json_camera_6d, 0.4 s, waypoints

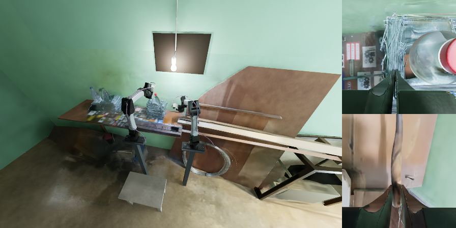R 117 -31 1372, -42 38 82, 6 -89 45, 12. L -256 -198 1286, 8 -2 100, 95 31 -7, 2. Camera 934, 0 -77 -63
{"right": {"position": [0.117, -0.031, 1.372], "rotation": [-0.907, -0.239, -0.348, 0.064, -0.892, 0.447], "gripper": 0.012}, "left": {"position": [-0.256, -0.198, 1.286], "rotation": [0.303, -0.952, -0.048, 0.949, 0.306, -0.072], "gripper": 0.002}}

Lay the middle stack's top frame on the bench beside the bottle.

{"right": {"position": [0.117, -0.031, 1.372], "rotation": [-0.907, -0.239, -0.347, 0.064, -0.892, 0.448], "gripper": 0.000}, "left": {"position": [-0.322, -0.270, 1.215], "rotation": [-0.041, -0.987, -0.159, 0.975, -0.004, -0.224], "gripper": 0.000}}
